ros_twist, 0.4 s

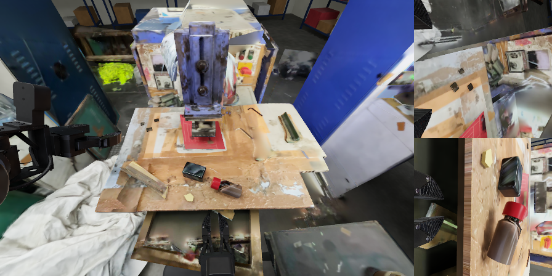R 260 7 -58, 92 1 -40, 2 -100 2, 24. L 478 350 116, 78 -18 -60, -23 -97 -2, 105. Camera 151 30 482, 63 0 -78, 0 -100 0

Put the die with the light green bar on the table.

right_twist: {linear: {x: 0.008, y: -0.007, z: -0.006}, angular: {x: -0.01, y: 0.00, z: -0.07}}
right_gripper: {position: 0.025}
left_twist: {linear: {x: 0.000, y: 0.000, z: 0.000}, angular: {x: 0.00, y: 0.00, z: 0.00}}
left_gripper: {position: 0.105}
